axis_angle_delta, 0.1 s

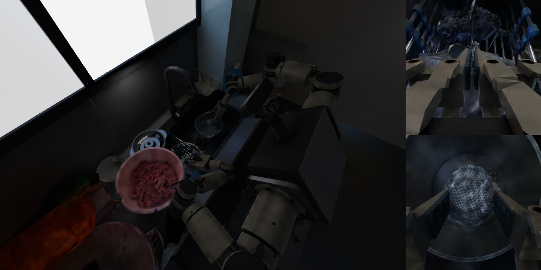R 519 -250 152, 27 23 -93, 65 -76 0, 44. L 449 111 189, 77 4 -64, 6 -100 0, 3. Camera 130 418 1132, 32 -45 -84, -82 -58 0

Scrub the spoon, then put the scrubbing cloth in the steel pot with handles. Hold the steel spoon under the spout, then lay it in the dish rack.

right position: 1.7 1.2 -3.7; rotation: 0.66 0.75 -0.10 0.2; gripper: 0.0
left position: 0.0 0.0 0.0; rotation: -0.90 0.43 0.04 0.1; gripper: 0.0
